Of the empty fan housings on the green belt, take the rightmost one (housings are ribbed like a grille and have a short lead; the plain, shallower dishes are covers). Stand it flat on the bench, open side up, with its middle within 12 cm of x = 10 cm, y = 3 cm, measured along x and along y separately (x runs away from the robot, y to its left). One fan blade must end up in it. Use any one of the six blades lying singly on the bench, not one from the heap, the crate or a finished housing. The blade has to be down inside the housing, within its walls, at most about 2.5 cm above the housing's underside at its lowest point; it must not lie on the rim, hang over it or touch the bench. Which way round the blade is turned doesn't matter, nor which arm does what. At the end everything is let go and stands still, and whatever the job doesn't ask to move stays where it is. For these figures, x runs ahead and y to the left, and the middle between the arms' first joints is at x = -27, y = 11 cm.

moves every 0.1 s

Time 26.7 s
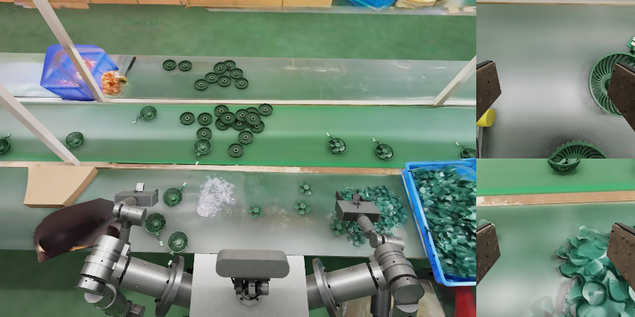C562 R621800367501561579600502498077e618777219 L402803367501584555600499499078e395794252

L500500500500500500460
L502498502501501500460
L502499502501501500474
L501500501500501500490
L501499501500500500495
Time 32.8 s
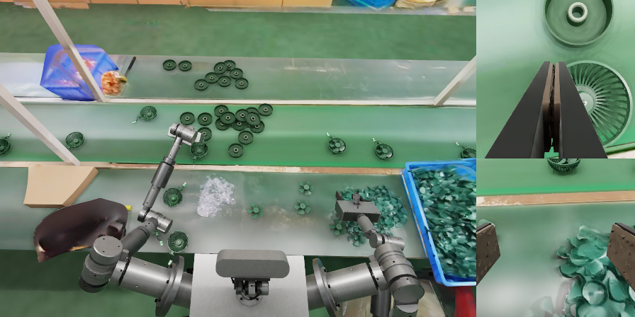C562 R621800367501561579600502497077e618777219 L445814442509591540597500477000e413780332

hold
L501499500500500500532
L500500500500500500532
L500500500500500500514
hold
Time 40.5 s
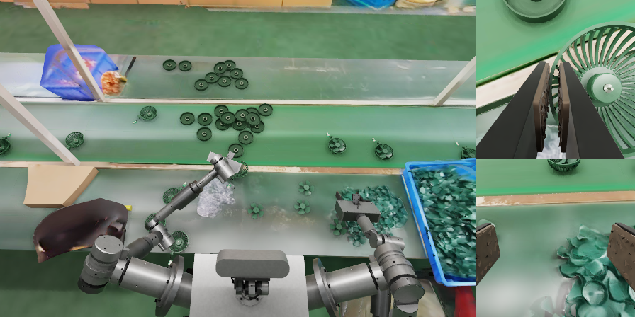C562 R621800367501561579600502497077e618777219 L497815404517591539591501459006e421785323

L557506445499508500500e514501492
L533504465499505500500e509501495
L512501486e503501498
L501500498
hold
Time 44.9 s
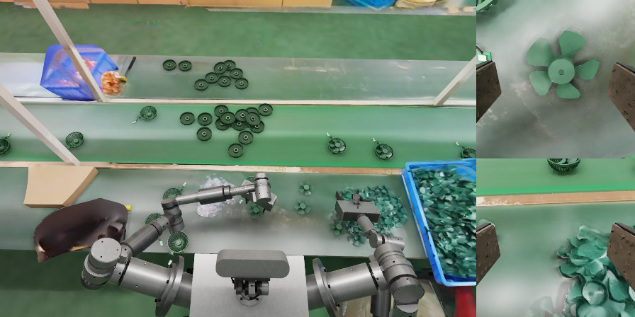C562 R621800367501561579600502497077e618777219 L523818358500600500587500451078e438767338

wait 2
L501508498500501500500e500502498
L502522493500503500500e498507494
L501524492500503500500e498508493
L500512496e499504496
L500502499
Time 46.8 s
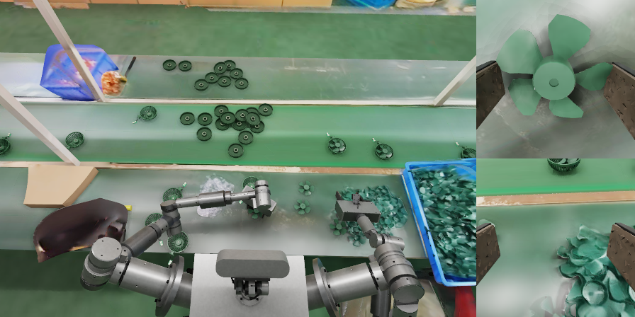C562 R621800367501561579600502497077e618777219 L523828355500600500585500448072e437769336

L500500500500500500495
L500500500500500500495
L500494500500500500507
L500488500
L500486500
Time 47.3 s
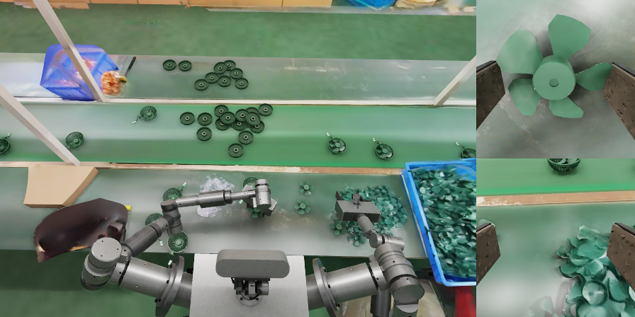C562 R621800367501561579600502497077e618777219 L524825355500600500585500448072e437769337

L500486500
L500486500
L500486500
L501486500e501490509
L501488500e501490509
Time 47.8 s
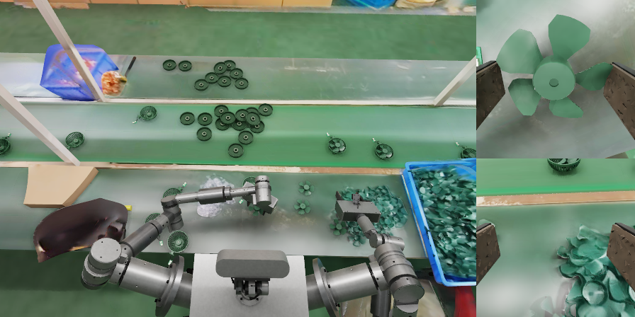C562 R621800367501561579600502497077e618777219 L524818355500600500585500448072e437766340

L500494501
hold
hold
hold
L498501519e500493506
L491501560500500501500e499480517
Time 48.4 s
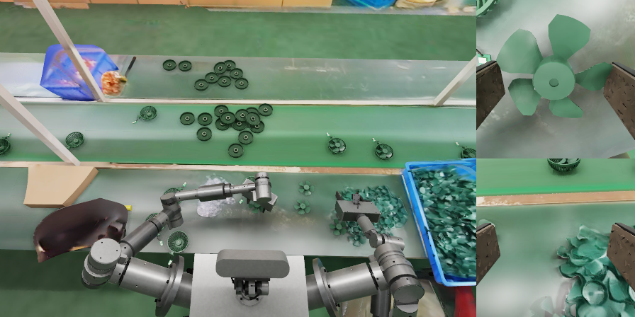C562 R621800367501561579600502497077e618777219 L523818362500600499585500447072e437763342

L484497588e498470524
L485493572e498474519
L494494530e499488508
L500498505
hold
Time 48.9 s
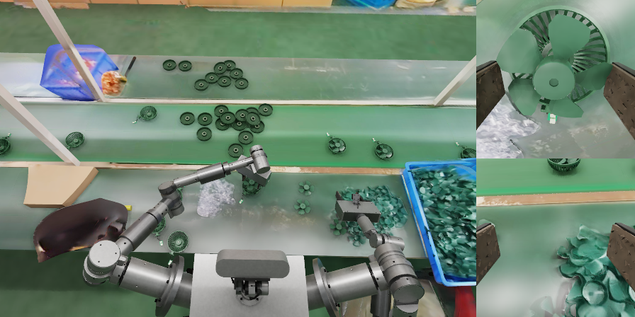C562 R621800367501561579600502497077e618777219 L518816385499600500586501448072e437754349

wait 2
L501504500e499502499
L502512499e500505497
L502513499e500505496
L500507499e499503498
hold
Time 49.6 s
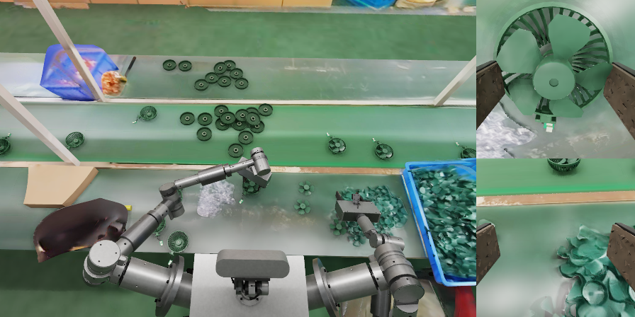C562 R621800367501561579600502497077e618777219 L519820385499600500585501448072e437755348

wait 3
L500502500
L499503501
L499504501
L500505500
L500503500
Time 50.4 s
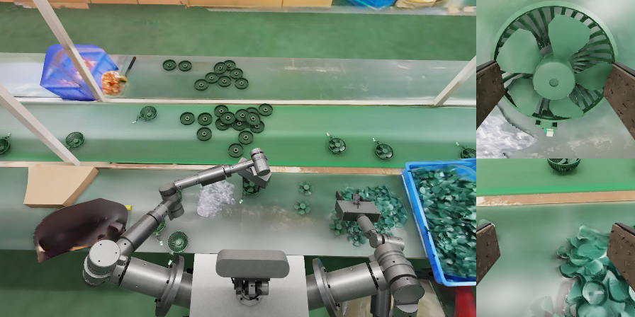C562 R621800367501561579600502497077e618777219 L518821385499600500585501448072e437756348

L500502500
L500501500500500499514
hold
hold
hold
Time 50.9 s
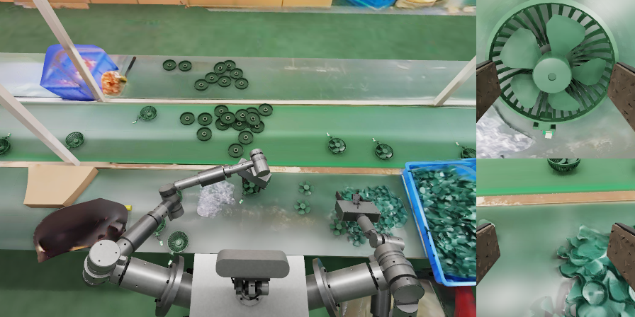C562 R621800367501561579600502497077e618777219 L519822384500600500585500448078e437756347

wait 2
L500495499
L500489500
L500487500
L500486500
L500486500
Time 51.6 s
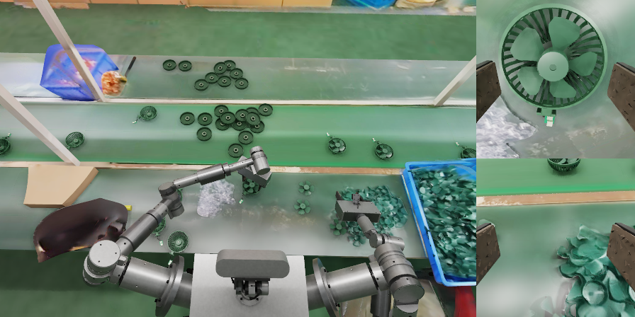C562 R621800367501561579600502497077e618777219 L519816384500600500585500448078e437755349

L500486501
L500486501
L500486500
L500490500
L500496500
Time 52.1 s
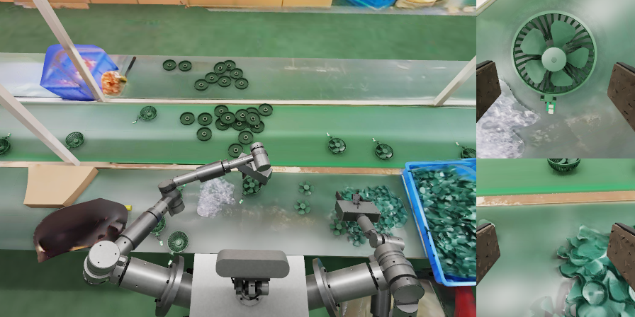C562 R621800367501561579600502497077e618777219 L519810385500600500585500448078e437752350

hold
hold
hold
hold
hold
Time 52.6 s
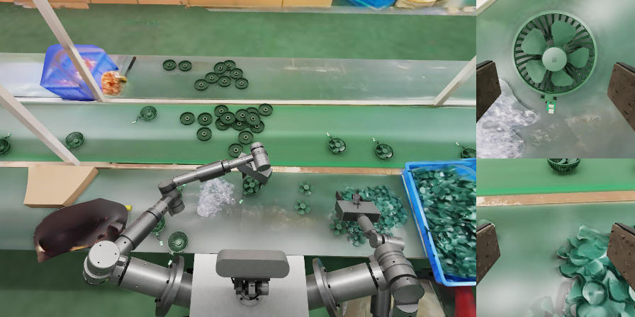C562 R621800367501561579600502497077e618777219 L518810385500600500585500448078e437752350

hold
hold
hold
hold
hold
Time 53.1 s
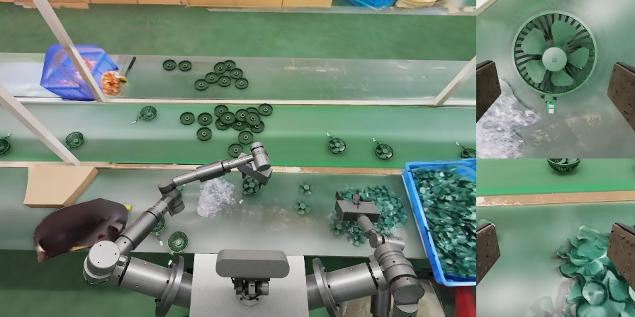C562 R621800367501561579600502497077e618777219 L518810385500600500585500448078e437752350

hold
hold
hold
hold
hold
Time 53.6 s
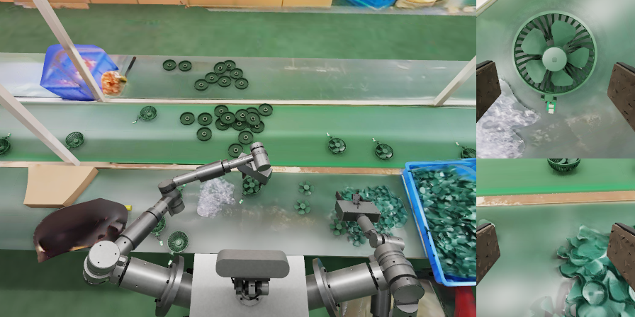C562 R621800367501561579600502497077e618777219 L518810385500600500585500448078e437752350

done
